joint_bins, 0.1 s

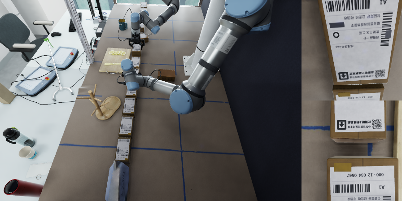R joints 42 -45 75 -83 117 -31, 571 -139 62, 0 1 -100, 100 -1 0, 85. L joints -51 -120 -71 -146 -137 -161, 571 252 81, 0 -48 -88, 100 -1 0, 87. Camera 408 1111 1003, 1 -57 -82, -100 -3 1

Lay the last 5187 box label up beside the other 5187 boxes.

127 130 125 130 127 129 129 128 128 128 128 128 128 255
